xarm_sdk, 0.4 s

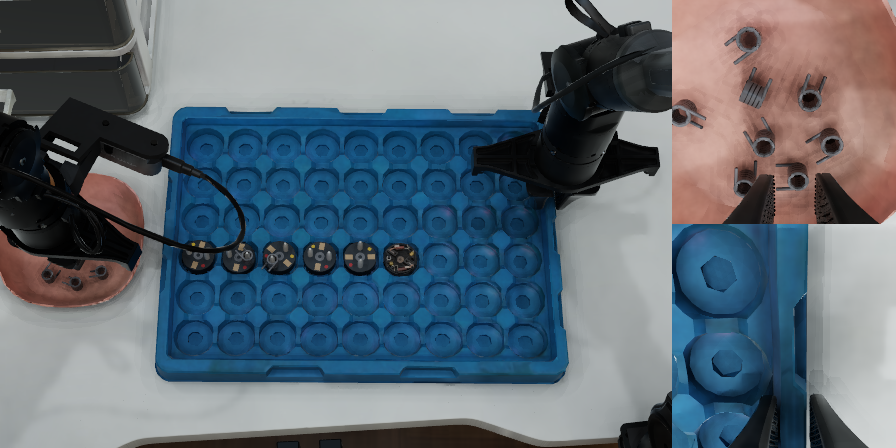R 271 -249 30, 1 0 -100, -9 -100 0, 12. L 236 199 55, 3 -1 -100, -47 -88 -1, 16. Camera -160 -11 970, 40 -3 -91, -8 -100 0
right.set_servo_cartesian([270.9, -249.4, 30.3, -179.8, -0.5, -5.1])
right.set_gripper_position(101)
left.set_servo_cartesian([236.2, 199.5, 55.5, -179.6, -1.6, -28.3])
left.set_gripper_position(137)

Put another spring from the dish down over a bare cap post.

right.set_servo_cartesian([270.8, -249.4, 30.3, -179.9, -0.4, -5.1])
right.set_gripper_position(0)
left.set_servo_cartesian([233.8, 218.8, 52.6, -179.9, -0.1, -27.8])
